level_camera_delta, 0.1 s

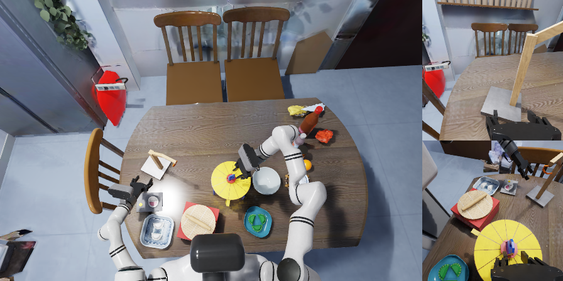R 98 1051 322, -46 87 -17, -35 -1 94, 32. L -349 1180 328, 18 59 79, 98 -3 -21, 64. Camera 1302, -2 91 41, 100 2 0

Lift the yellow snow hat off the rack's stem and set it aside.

R504496499499500500499
